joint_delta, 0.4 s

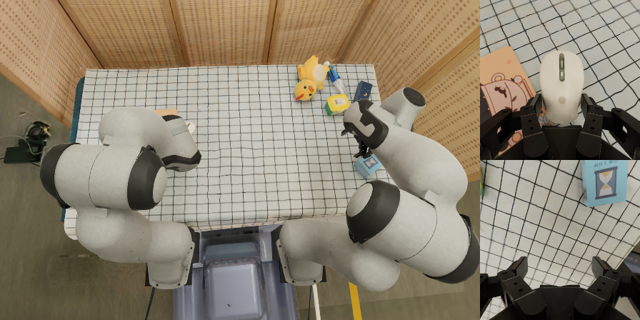R joints 2 -14 -34 -151 -1 133 -8, 341 -434 171, -3 17 -99, -92 -39 -3, 85. L joints -2 3 -9 -153 -123 171 91, 417 211 85, 45 -23 -86, -43 -90 1, 51. Camera -47 2 1170, 32 -2 -95, -2 -100 1

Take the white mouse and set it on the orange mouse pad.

R471540455517450549404501 L514551561544364505613460
